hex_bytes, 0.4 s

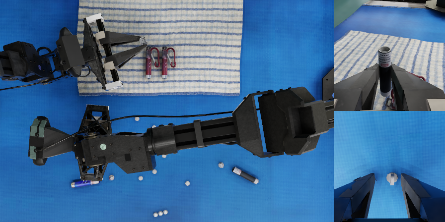R -151 847 -65, -17 99 2, 9 -1 100, 27. L -47 786 138, 96 2 27, 27 0 -96, 10. Camera 860, 1 100 0, 100 -1 0

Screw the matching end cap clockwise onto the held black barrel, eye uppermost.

7FF802805800800800871800800800800800800FFF
